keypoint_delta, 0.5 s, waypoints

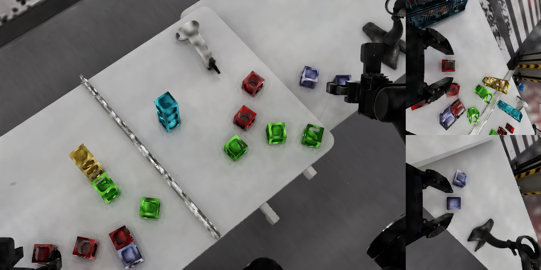R 415 1165 606, 0 83 55, 100 0 0, 67. L -391 1093 125, 1 82 57, 100 0 -3, 73. Camera 1167, 0 93 36, 100 0 0

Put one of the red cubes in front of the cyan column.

R367443495421480449406484549 L500500500505500500496499500
